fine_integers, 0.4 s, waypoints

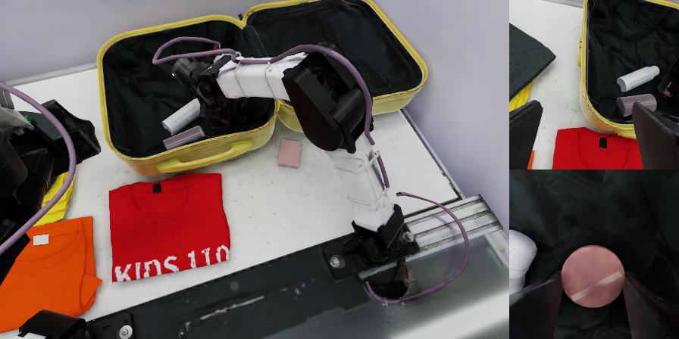R 438 -108 35, 56 -30 -77, -47 -88 1, 56. L 293 202 267, 97 -8 -24, -2 -97 25, 91. Camera -117 -8 719, 47 -15 -87, -31 -95 -1
43765,-10821,3530,27215,-6747,9847,5551,29304,20228,26737,23083,2028,17932,9060

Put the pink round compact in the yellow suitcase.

43655,-10919,3185,27214,-6814,9626,7286,29309,20237,26765,23077,2028,17943,3628
